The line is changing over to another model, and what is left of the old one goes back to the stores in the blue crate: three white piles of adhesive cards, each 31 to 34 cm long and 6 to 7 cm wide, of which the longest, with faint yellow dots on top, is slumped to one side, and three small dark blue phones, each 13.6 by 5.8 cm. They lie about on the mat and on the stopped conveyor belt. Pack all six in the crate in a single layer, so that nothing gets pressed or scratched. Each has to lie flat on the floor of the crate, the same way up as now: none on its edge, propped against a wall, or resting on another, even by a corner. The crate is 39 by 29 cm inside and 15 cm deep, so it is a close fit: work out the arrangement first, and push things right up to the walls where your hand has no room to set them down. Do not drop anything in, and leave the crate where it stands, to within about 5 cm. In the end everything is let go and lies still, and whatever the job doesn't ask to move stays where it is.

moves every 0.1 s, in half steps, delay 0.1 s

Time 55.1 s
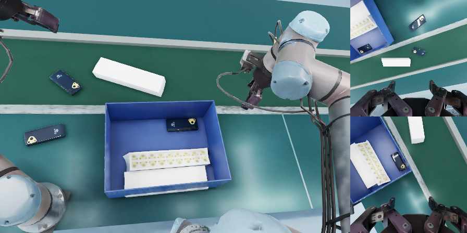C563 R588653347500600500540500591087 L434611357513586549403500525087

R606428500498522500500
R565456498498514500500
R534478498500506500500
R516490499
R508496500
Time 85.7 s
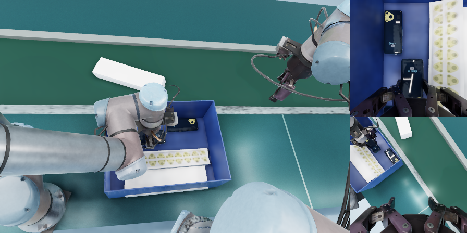C563 R604642347500600500550500586087 L507708325500600500513500401058

L498526521
L497526517
L498526511
L497522507
L499518504
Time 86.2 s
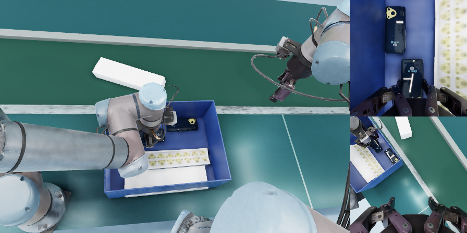C563 R604642347500600500550500586087 L506712328501600500513500401058

L498512502500500500514
L498508502500500500508
L498504502513500502508
L498502502525500503508
L498496511538500505505
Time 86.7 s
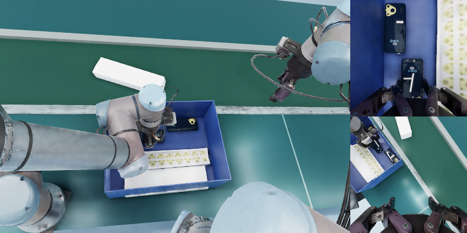C563 R604642347500600500550500586087 L506714328500600501513501401063

L499488518544500506500
L499484527548500505500
L498480535550500507500
L497480539550500507500
L498480541550500505500
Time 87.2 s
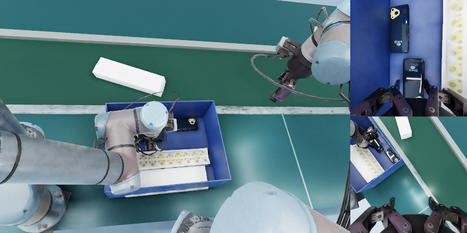C563 R604642347500600500550500586087 L506713331496597525512525404065

L498482535542500504500
L497488529529500503476
L499492525516500501476
L499496516508500500476
L500498512
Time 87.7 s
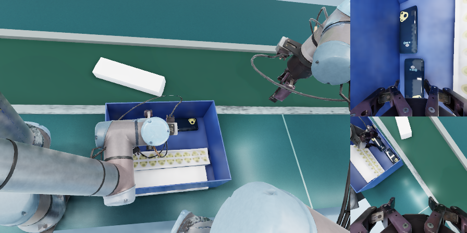C563 R604642347500600500550500586087 L505711336495591541512541410052

L501496504502500500490
L499490496
L502484489502500500540
L503476483502500500540
L503472481500500500540
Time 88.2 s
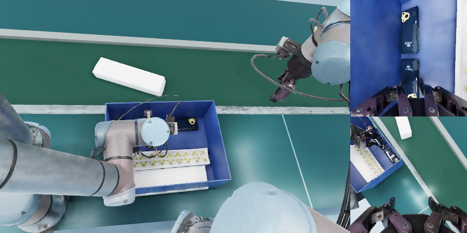C563 R604642347500600500550500586087 L505710335495591542512542410041

L502470479500500500540
L504468479500500500532
L506466478500500500517
L505474483500500500505
L504482487500500500506
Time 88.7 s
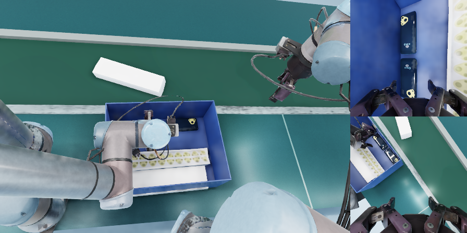C563 R604642347500600500550500586087 L505706333494591542512542410084

L503488493
L501492496
L502494498
L502496500
hold
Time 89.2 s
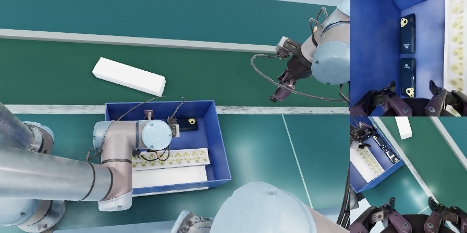C563 R604642347500600500550500586087 L506705332494591542512542410087

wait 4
L504494499498500500500
L512474500490502502500
L520444498478502502500
L529404501466504502500
L529360501454506503500
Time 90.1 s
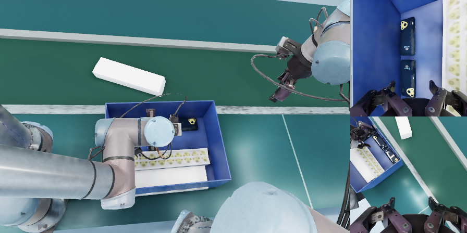C563 R604642347500600500550500586087 L507702331494592538511539408087

L524320500447508500500
L512290500444510494500
L499280496445510490500
L489292494453510488500
L484332493463508489500
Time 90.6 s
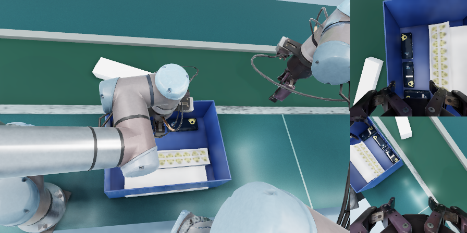C563 R604642347500600500550500586087 L511676331496599513507513401087

L485384495476504492500
L489430496487502494500
L492464500493502497500
L496484501
L496492501
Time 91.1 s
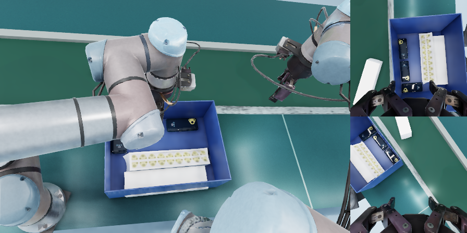C563 R604642347500600500550500586087 L509659330500600500504500400087

hold
hold
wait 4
L502506510
L505520536500504500500
L506542574500508500500
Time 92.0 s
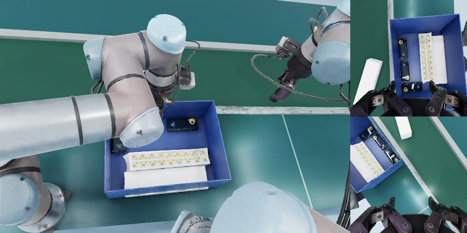C563 R604642347500600500550500586087 L509658331500600500504500400087

L504568621500514500500
L495596668500520500500
L478624710500524500500
L478604673500520500500
L455624692500522500500
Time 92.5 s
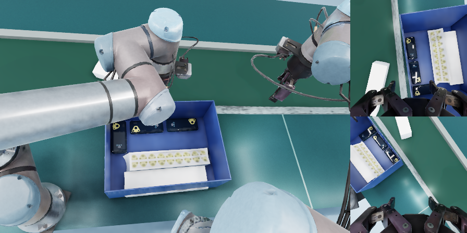C563 R604642347500600500550500586087 L509669349500600500497500400087

L430640702500524500500
L439616662500518500500
L417632674500520500500
L398640672500520500500
L383646670500522500500
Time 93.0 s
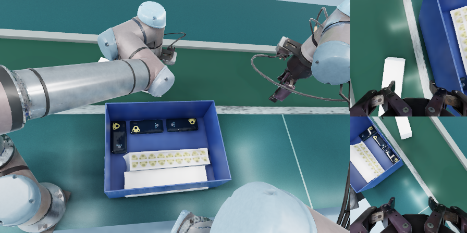C563 R604642347500600500550500586087 L499689379500600500485500401087

L382638652500520500500
L402612616500516500500
L431576576500510500500
L459546544500506500500
L478526522
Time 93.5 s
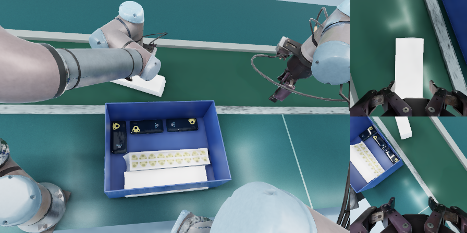C563 R604642347500600500550500586087 L484705398500600500476500403087

L490514510
L497508505
L498504502
hold
hold
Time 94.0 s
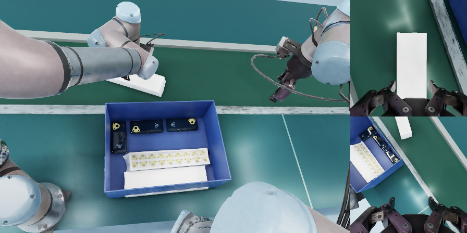C563 R604642347500600500550500586087 L483707399500600500476500403087

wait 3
L502510500
L502520500
L500528500
L500536498
L500540498
L500540498
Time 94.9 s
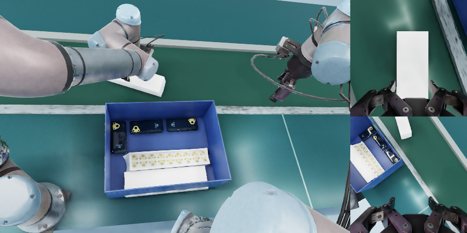C563 R604642347500600500550500586087 L483710399500600500476500403087

L500532498
L500526498
L500520498
L500518498
L500516498
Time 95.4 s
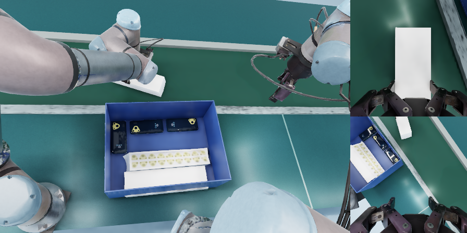C563 R604642347500600500550500586087 L483714399500600500476500403087

L500510498500500500460
L500504498500500500460
L500498498500500500460
L499492496
L500484498500500500460
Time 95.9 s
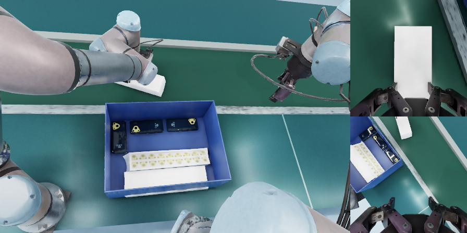C563 R604642347500600500550500586087 L483715399501600500476501403069

L497474496498500500460
L497466496498500500460
L500458500500500500460
L500458500
L500458500
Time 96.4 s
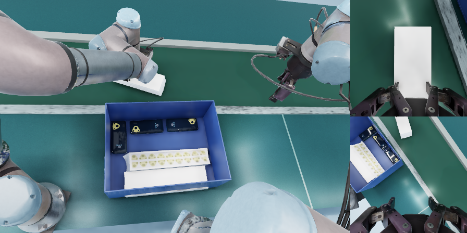C563 R604642347500600500550500586087 L483712399500600500476500403065

L500466500
L500476500
L500484500
L500490502
L500492502
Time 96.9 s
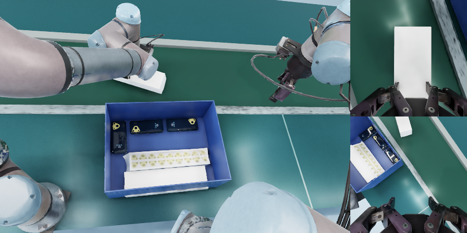C563 R604642347500600500550500586087 L483708399500600500476500403065

L500494502
L500496500
hold
hold
hold
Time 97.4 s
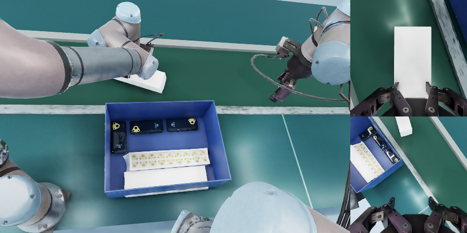C563 R604642347500600500550500586087 L483707399500600500476500403065

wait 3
L509492492
L528464474500494500490
L557426445500488500490
L586382406500482500490
L607342368500474500490
L615312330500470500490
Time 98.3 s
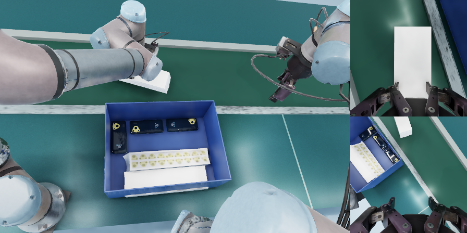C563 R604642347500600500550500586087 L489700393500600500480500402065

L590348359500474500490
L580340339500472500490
L565340325500472500490
L554334311498470500490
L537370349498476500490
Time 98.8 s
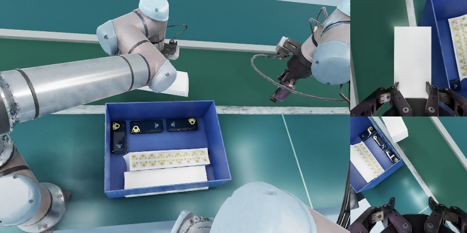C563 R604642347500600500550500586087 L503675370500600500494500400065

L522380356498478500490
L511400374500480500490
L505420397500484500490
L500444427500488500490
L498468456500492500490
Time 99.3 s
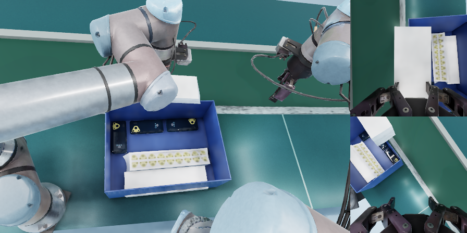C563 R604642347500600500550500586087 L507657349500600500506500400065

L498484476
L498492490
L499496496
hold
hold
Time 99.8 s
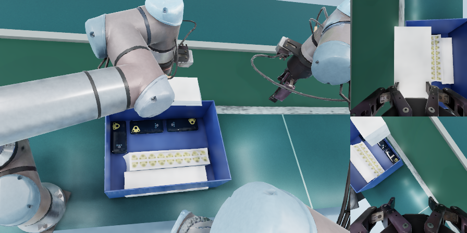C563 R604642347500600500550500586087 L507654344500600500509500400065

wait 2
L513518493
L542564474
L575626445500496500490
L599686410
L607722384500492500490
L581682401500494500490
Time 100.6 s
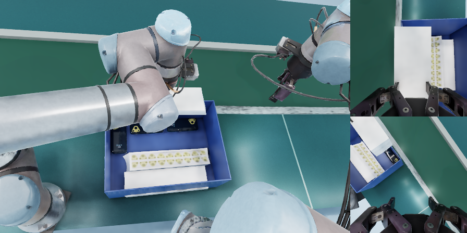C563 R604642347500600500550500586087 L515666339501600500510500400065

L564670398500494500490
L541634417
L525594440
L513562461
L506534478
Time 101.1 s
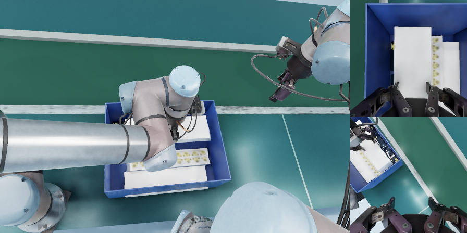C563 R604642347500600500550500586087 L524689325501600500512500401065

L502518489
L501510494
L500508498
L500506498
hold
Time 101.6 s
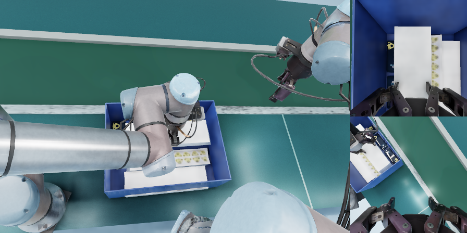C563 R604642347500600500550500586087 L525693323501600500513500401065

hold
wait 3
L500510502
L500522502
L500534502
L498542500
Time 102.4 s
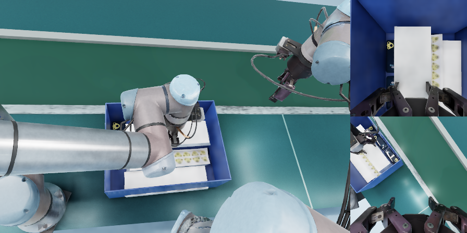C563 R604642347500600500550500586087 L525695323501600500512500401065

L498546500
L498548500
L498538500
L504536501
L511534502
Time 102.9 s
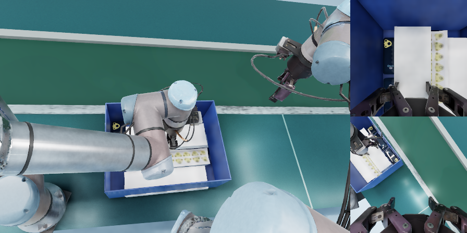C563 R604642347500600500550500586087 L525700323501600500512500401066

L515534503
L519534503
L517536503
L513536502
L508530500
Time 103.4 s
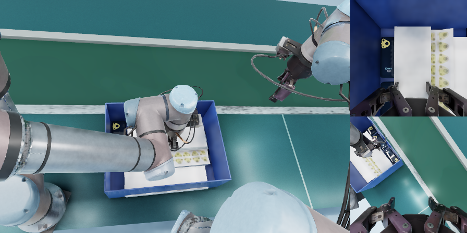C563 R604642347500600500550500586087 L527706324500600500513500401066

L506526501
L502526500
L500520500
L500518500
L500512500500500500514
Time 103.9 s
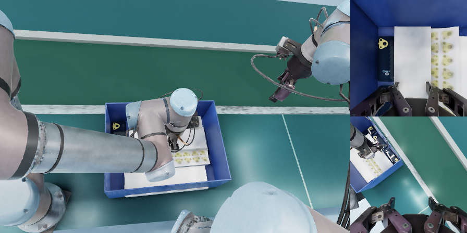C563 R604642347500600500550500586087 L528710324501600500513500401066

L500508500500500500508
L500504500500500500508
L500502500500500500508
L500496500500500500506
L500490500
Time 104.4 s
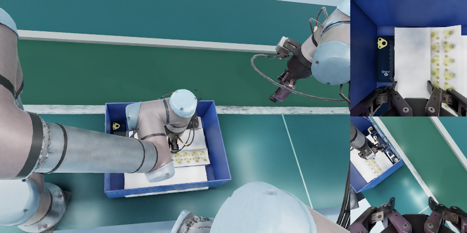C563 R604642347500600500550500586087 L528711324501600500513500401074

L500478500
L500466500
L502456500500500500514
L502452500500500500514
L502460500500500500514
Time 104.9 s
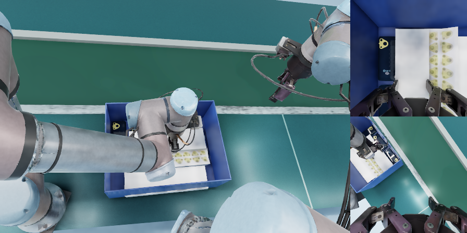C563 R604642347500600500550500586087 L527707324500600500513500401073

L502470500500500500514
L500482500
L500488500
L500492500
L502494500
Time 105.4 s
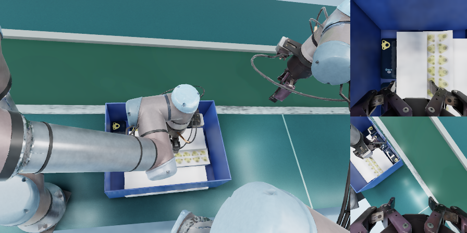C563 R604642347500600500550500586087 L527704324500600500513500401087

L502494500
hold
hold
hold
hold
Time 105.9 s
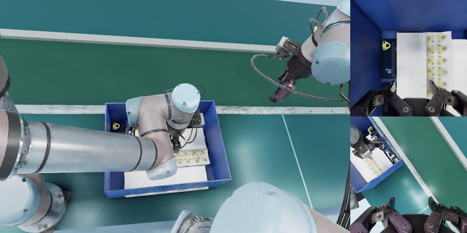C563 R604642347500600500550500586087 L528704324500600500513500401087

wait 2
L498488498
L490450490
L475394476
L454336462
L429290446
L401266437
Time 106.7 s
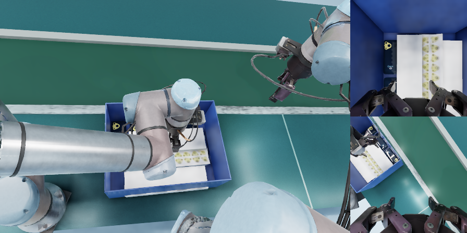C563 R604642347500600500550500586087 L525690320500600500513500401087

L415316449
L401324449
L400348454
L411376462
L434414472
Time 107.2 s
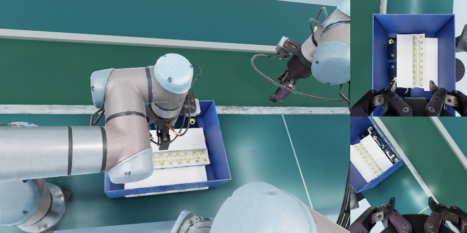C563 R604642347500600500550500586087 L512664313500600500513500401087

L456448484
L476474490
L487488496
L494494499
hold
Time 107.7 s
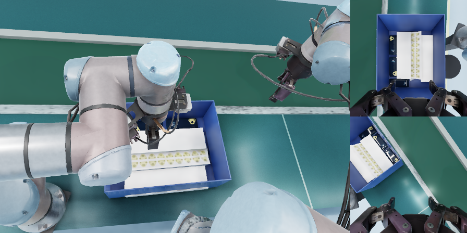C563 R604642347500600500550500586087 L505656311500600500513500401087

hold
hold
hold
hold
hold
